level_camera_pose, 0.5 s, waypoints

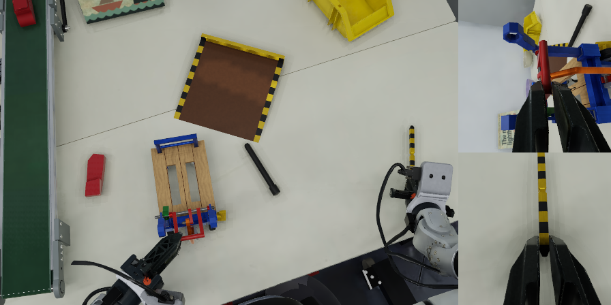R 345 914 269, 10 64 76, 99 -1 -12, 8. L -84 806 140, 63 16 76, 2 97 -22, 7. Camera 947, 0 94 34, 100 0 0
R586728317510564576599499488008 L479701285563516576502597478007

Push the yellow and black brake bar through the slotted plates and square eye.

R585726319510562578599499488000 L479701285563516576502598478000
